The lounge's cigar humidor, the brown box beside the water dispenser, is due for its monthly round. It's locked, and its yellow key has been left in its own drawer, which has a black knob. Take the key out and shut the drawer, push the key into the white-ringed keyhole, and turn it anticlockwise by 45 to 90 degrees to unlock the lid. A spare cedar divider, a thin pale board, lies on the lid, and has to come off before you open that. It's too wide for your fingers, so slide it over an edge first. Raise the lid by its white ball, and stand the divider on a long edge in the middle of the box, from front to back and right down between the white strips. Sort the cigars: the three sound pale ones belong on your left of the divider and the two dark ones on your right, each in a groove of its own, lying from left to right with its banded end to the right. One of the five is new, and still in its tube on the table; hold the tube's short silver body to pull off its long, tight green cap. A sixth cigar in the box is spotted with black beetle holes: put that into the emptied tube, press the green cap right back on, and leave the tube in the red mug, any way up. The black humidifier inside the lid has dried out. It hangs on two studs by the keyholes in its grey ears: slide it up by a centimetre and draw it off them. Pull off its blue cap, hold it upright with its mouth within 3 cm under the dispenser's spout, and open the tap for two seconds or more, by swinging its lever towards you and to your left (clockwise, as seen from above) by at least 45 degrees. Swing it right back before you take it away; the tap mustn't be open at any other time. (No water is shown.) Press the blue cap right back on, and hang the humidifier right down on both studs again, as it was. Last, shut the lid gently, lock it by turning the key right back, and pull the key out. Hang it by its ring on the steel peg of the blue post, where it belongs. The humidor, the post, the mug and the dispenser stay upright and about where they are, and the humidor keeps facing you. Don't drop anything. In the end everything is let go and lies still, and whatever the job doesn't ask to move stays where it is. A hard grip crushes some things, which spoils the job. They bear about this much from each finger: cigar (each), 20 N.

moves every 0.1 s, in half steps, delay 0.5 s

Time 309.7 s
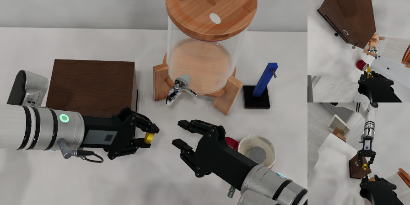C564 R512641307433538564525430567030e616590237 L501643306578560518540430559026e424615245

L513492509492494486490e489496499
L507494509495494489490
L504498505496498495490
hold
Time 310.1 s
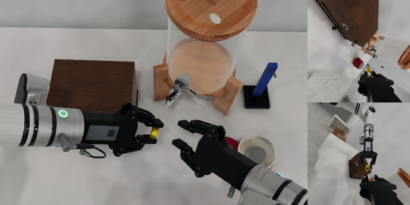C564 R512641307433538564525430567030e616590237 L503641308583554518532430563026e424615245

hold
hold
hold
hold
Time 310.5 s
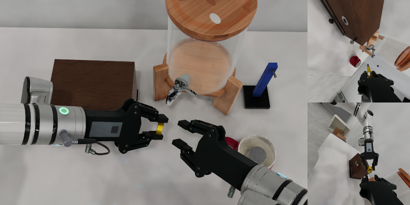C564 R512641307433538564525430567030e616590237 L505640309586548518525430567026e424614245

hold
R487506514
R475512528498496501500
R469512530
R470510527
R471512523 Le485494498
R475514522 Le481492499
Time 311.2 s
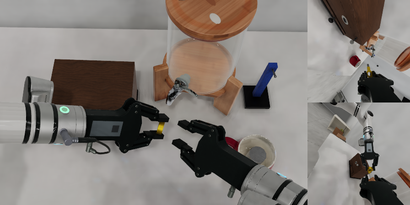C564 R511642308433538564525430567030e615591239 L505640309586548518525430567026e424614245

R485506513500498500470
R495502504500498500470
R500500500500500500482
R502500499500500500490
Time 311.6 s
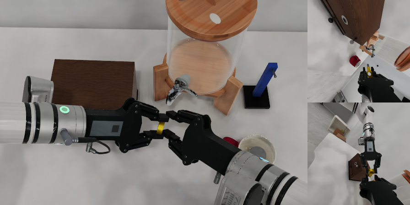C564 R505645314432538563524431568030e611593246 L505640309586548517525430567026e423614245

R502500501500500500491
R500500500500500500491
hold
hold
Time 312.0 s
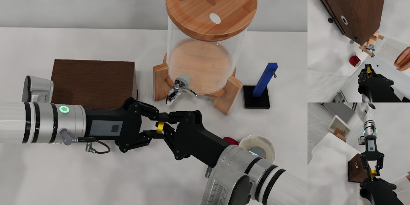C564 R504645315432538562523431568010e610594249 L505640309586548518525430567026e422614245

hold
hold
hold
hold
